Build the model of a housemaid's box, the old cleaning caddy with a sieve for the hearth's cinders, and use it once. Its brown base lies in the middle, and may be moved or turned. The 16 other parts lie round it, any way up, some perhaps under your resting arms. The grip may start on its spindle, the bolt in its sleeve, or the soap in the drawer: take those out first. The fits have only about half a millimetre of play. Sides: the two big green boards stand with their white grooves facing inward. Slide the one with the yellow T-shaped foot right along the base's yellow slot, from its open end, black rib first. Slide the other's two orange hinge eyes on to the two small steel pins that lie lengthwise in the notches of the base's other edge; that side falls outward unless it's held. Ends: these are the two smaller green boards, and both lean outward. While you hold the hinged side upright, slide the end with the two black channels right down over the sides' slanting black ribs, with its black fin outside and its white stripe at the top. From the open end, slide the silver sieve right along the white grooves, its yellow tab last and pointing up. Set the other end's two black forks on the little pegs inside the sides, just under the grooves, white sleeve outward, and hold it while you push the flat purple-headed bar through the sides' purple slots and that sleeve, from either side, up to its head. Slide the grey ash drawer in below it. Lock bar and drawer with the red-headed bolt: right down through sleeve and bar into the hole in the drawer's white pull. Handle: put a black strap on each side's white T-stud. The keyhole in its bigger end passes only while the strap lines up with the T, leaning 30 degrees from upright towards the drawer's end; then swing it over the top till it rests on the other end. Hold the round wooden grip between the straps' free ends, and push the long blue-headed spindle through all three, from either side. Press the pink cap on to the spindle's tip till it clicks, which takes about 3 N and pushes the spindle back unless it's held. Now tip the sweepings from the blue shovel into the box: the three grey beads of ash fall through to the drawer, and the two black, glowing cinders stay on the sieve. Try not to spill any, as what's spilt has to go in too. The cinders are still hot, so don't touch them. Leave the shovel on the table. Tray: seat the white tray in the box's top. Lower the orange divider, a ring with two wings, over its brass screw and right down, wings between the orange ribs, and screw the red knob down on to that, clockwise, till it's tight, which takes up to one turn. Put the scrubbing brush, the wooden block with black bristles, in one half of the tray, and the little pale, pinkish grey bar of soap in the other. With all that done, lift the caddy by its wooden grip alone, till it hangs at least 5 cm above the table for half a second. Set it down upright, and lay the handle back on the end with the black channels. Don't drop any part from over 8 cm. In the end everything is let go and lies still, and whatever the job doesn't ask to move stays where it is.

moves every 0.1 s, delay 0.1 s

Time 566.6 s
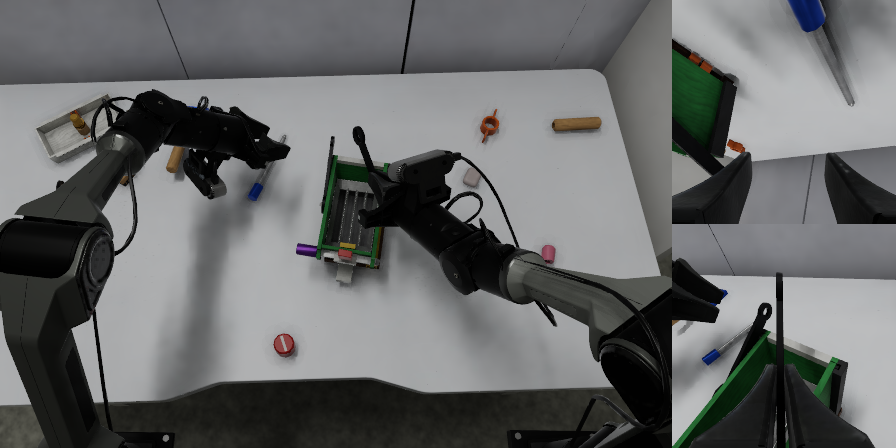C567 R512680346450542575586526543005 L475689368562572532439519577053

R469491495501501507496 L479494514515503514500
R484492499502501504496 L477492515516504516500
R494492502 L475491516517505518500
R496493503 L474490517518505518500
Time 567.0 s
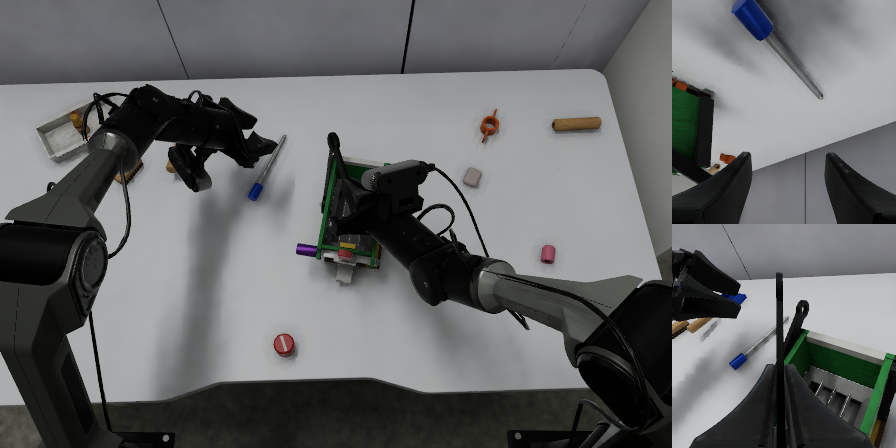C567 R504679343449540576585532541005 L469688371554575538442501581053

R496493502 L473487518518505518500
R495493502 L473485518518505518500
R495493502 L474484517518505518500
R495493502 L474482518518505519500
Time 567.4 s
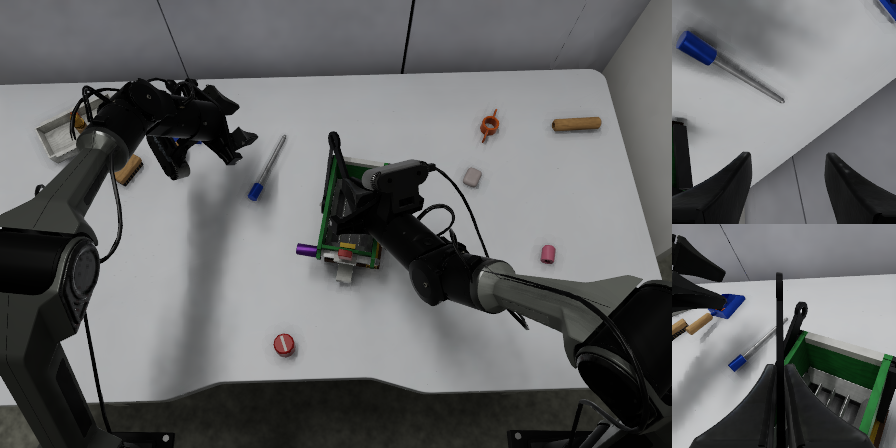C567 R504679344449540576586531541005 L462684374543577547449478583053

R495493502 L476480517518506519500
R495493502 L477480516518506519500
R497495502 L481479515518506518500
R498497501 L485480514518507518500
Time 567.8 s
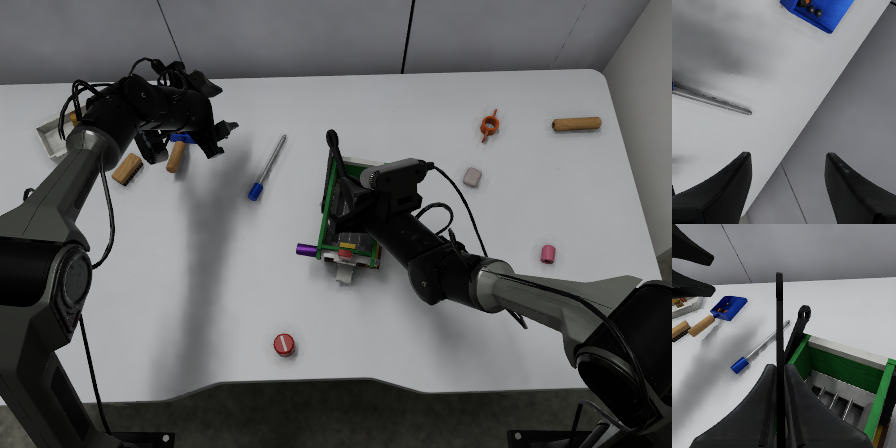C567 R503678344448539576585532542005 L455679378532576557461456581053

L489483512518507518500
L493485512518508518500
L499487510519509518500
L504488509519509517500
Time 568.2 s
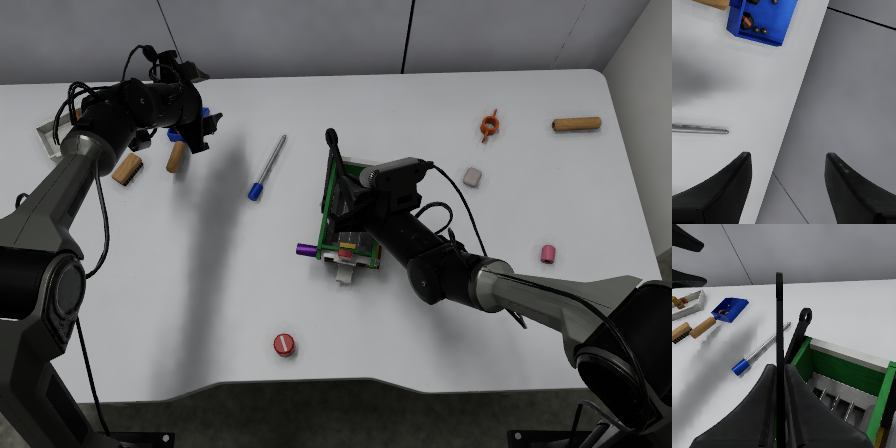C567 R503678344448538577585532542005 L450675381523571566475439575053

L508490507519510517500
L511492507519510517500
L515494506520511517500
L518496505520511516500
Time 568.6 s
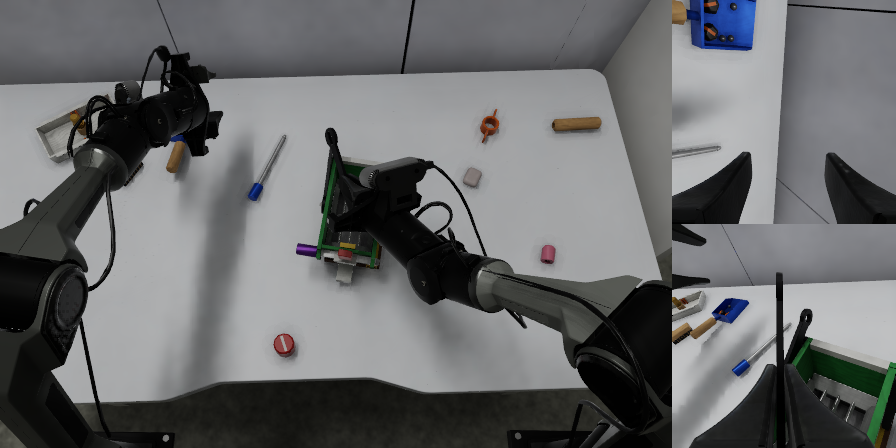C567 R503678344448538577585532542005 L452675381519564575493425566053

L523497502520512515500
L526497500520512514500
L530495495521513513500
L532493492521514512500
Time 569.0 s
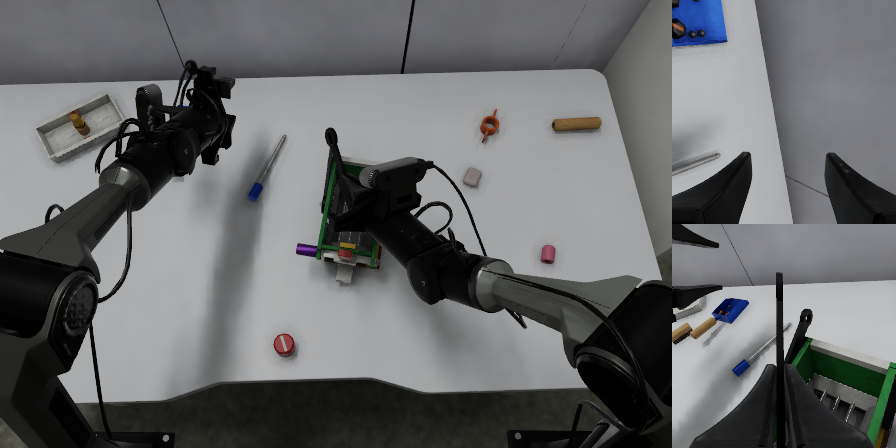C567 R503678344448538577585532542005 L459677380519553582512415552053

L535492488521515511500
L536490485521515510500
L538489482521516509500
L538488479521516508500
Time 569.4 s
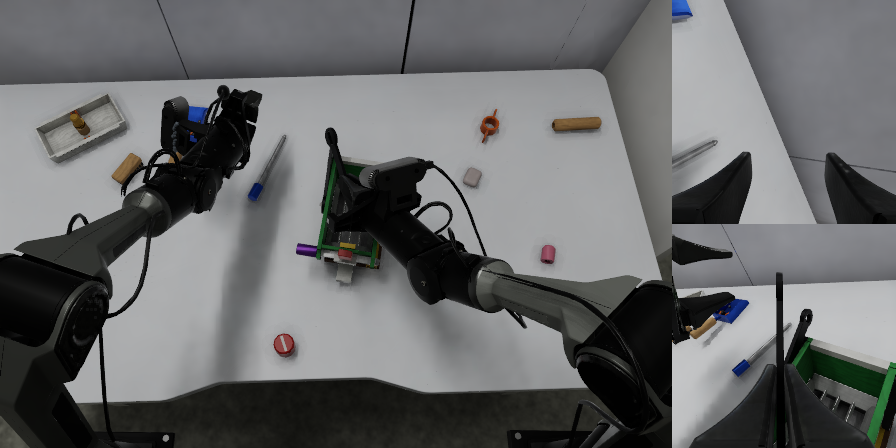C567 R503678344448538577585532542005 L468678375527541587528410534053

L538487475521517507500
L539486472521517507500
L528486481516512504500
L526486481515512503500
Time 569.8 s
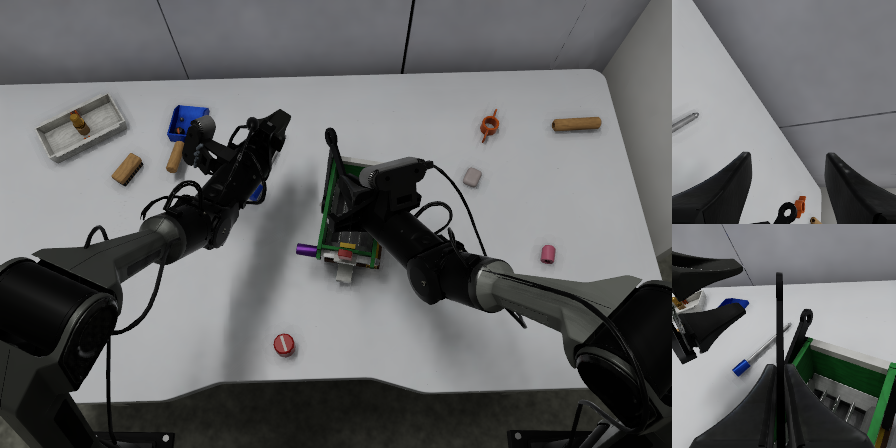C567 R503678344448538577585532542005 L479677367539529587539409513053

L524486480515511503500
L525487478515512503500
L523487479513511502500
L520487482512509501500
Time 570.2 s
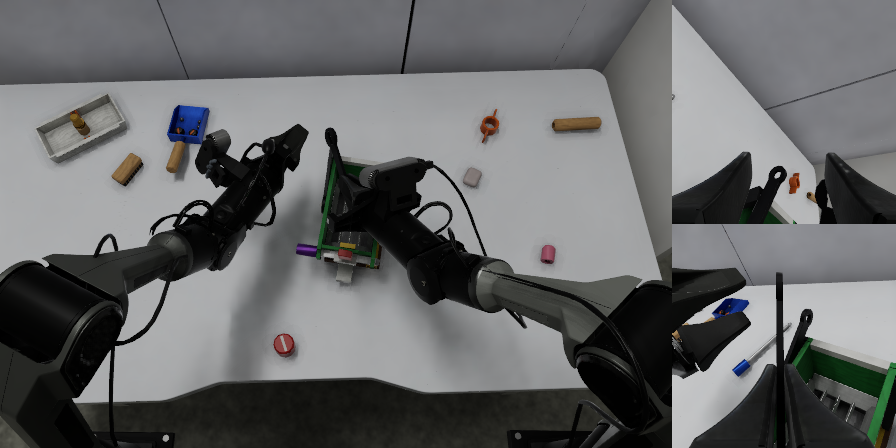C567 R503678344448538577585532542005 L485676361547522585542409500053

L517488485511508501500
L514489487510506500500
L512490489508506500500
L512490490508505500500
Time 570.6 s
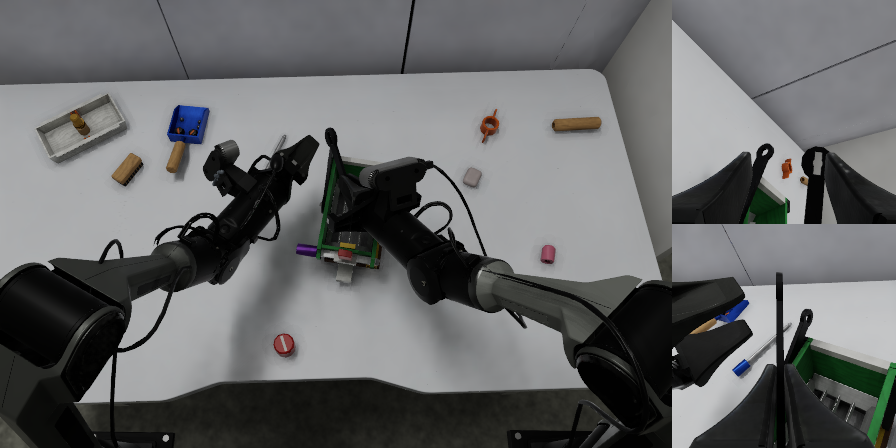C567 R503678344448538577585532542005 L489675356553517583542410491053

L512490491508505500500
L511489491508505500500
L510490491507505500500
L509491493506504500500
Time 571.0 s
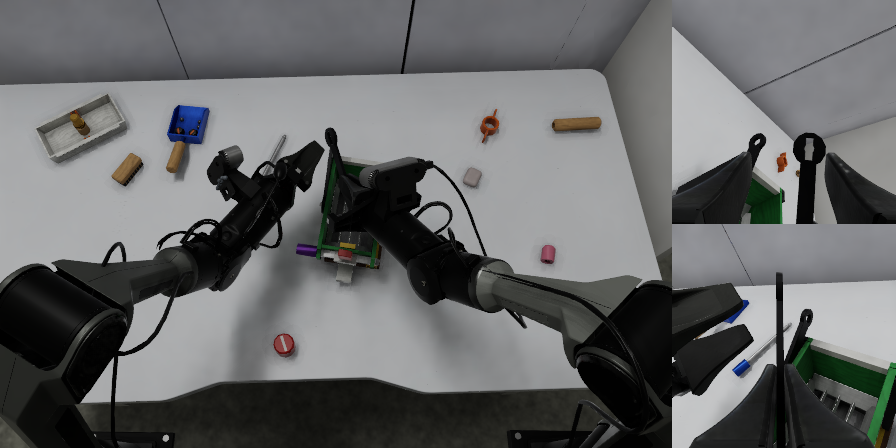C567 R503678344448538577585532542005 L491674354555514582542410487053

L508491496506503500500
L507492497505502500500
L506492498505502500500
L505492498505502500500
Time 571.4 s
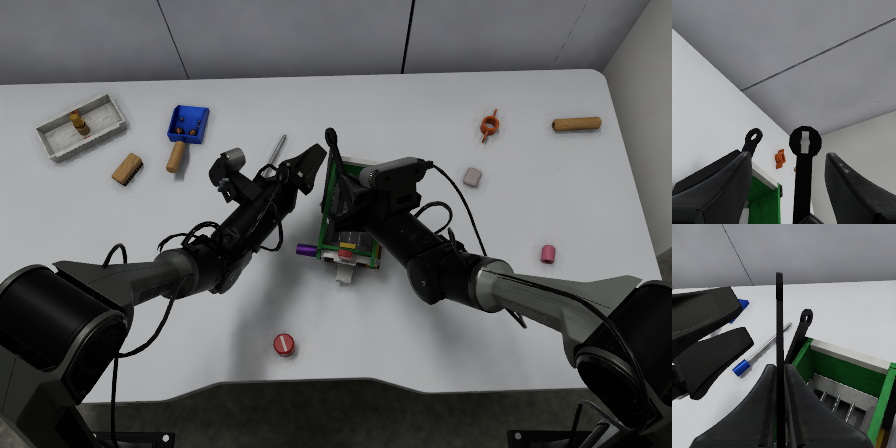C567 R503678344448538577585532542005 L492674353557513581542410486053

L505492498505502500500
L505492498505502500500
L504492499505502500500
L504492499505502500500
L504492499505502500500
L504492499505501500500
L504492499505501500500
L504493499504501500500
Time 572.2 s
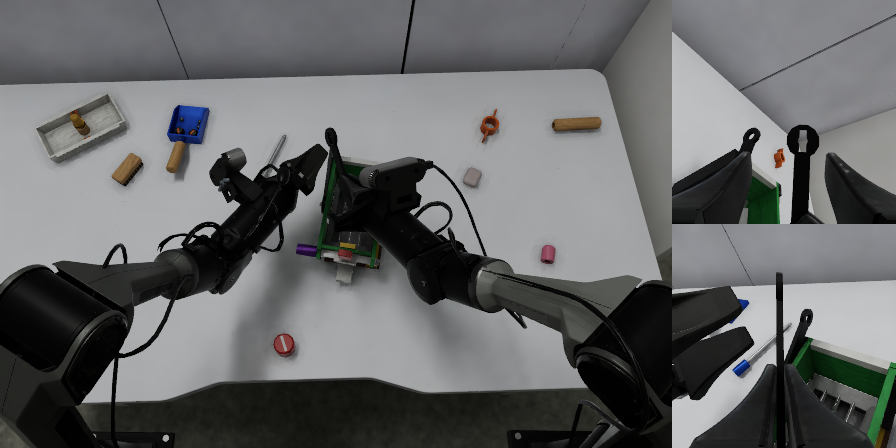C567 R503678344448538577585532542005 L492673353557513581542411484053

L504495499503501499500
L503495499
L503495499
L503496499
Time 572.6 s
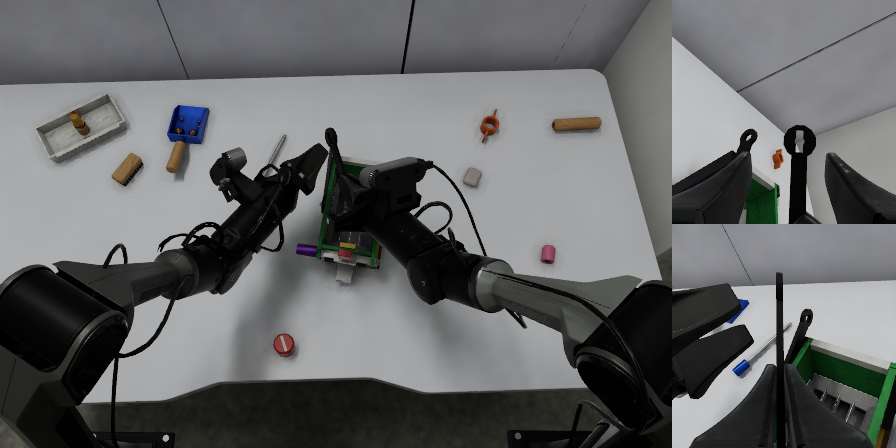C567 R503678344448538577585532542005 L492673353557512581542411483053

L503496499
L503496499
L503497499
L502498499
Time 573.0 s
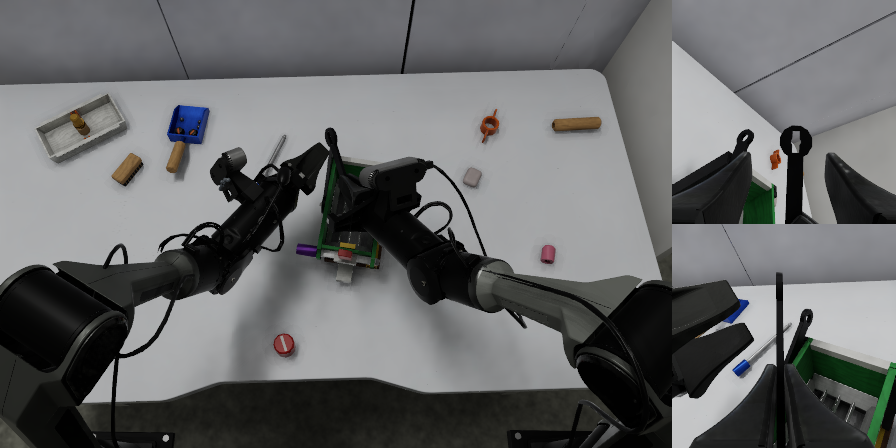C567 R503678344448538577585532542005 L493672352558510581542411482053

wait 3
L506500507501501501500
L510499513
L513499516
L513500516501501502500
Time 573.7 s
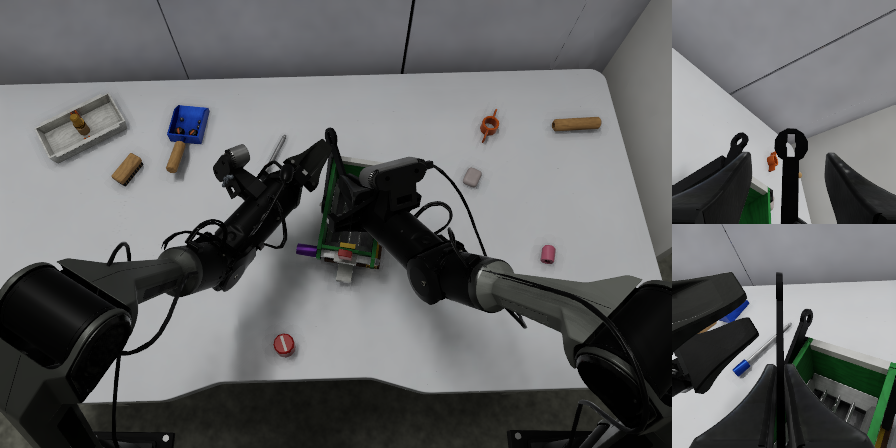C567 R503678344448538577585532542005 L494671354558509581541411480053

L511502513
L509502511
L508502510
L508502510
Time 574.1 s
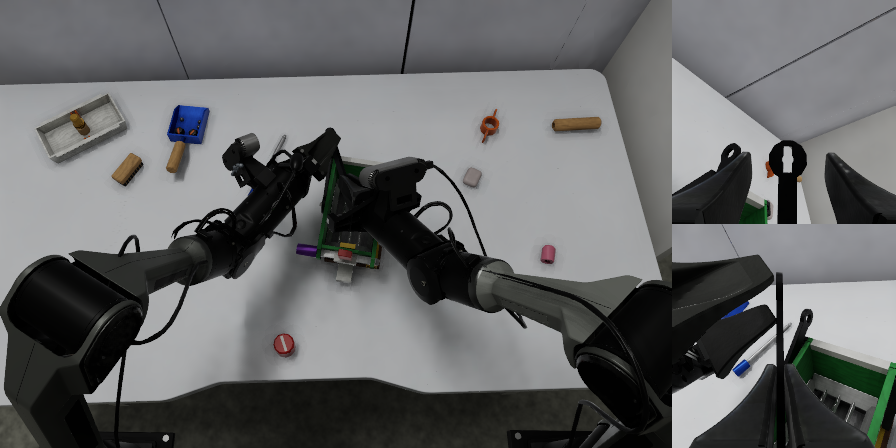C567 R503678344448538577585532542005 L497671358558509581542412479053

L508502509
L508502509
L507502507
L505502505
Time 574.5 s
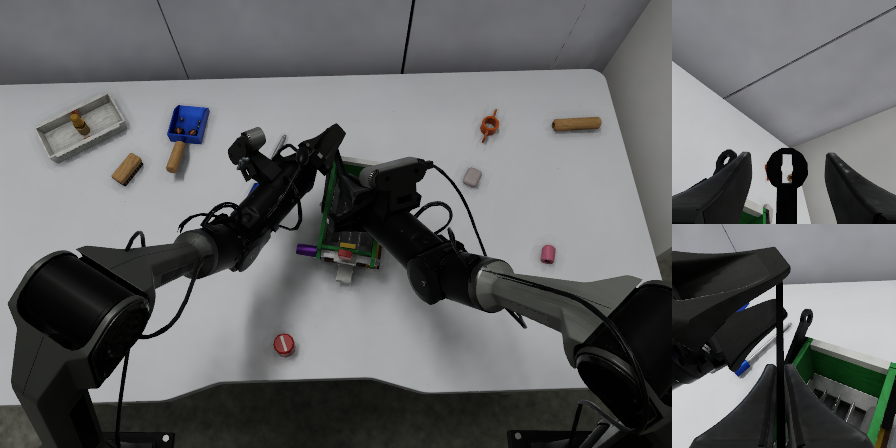C567 R503678344448538577585532542005 L498671360558509581542412479053

L503502503
L502502503
L502502502
L502501502
L502501503
L502502502
L502502502
L502501502
L502501503
L502501502
L502501502
L502501502500500501460
